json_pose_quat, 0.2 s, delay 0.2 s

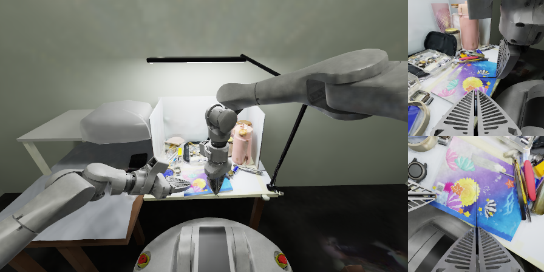R 345 -19 26, 2 1 -100, 57 -82 0, 1. L 357 96 49, 48 -67 -57, -81 -58 0, 3. Base. Camera -127 24 567, 86 1 -51, 0 -100 -1
{"right": {"position": [0.345, -0.019, 0.026], "rotation": [0.003, -0.954, -0.300, -0.010], "gripper": 0.001}, "left": {"position": [0.357, 0.096, 0.049], "rotation": [0.213, 0.786, -0.406, 0.414], "gripper": 0.003}, "base": [0.000, 0.000, 0.000]}

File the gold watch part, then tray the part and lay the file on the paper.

{"right": {"position": [0.343, -0.018, 0.024], "rotation": [0.002, -0.954, -0.301, -0.004], "gripper": 0.016}, "left": {"gripper": 0.000}}
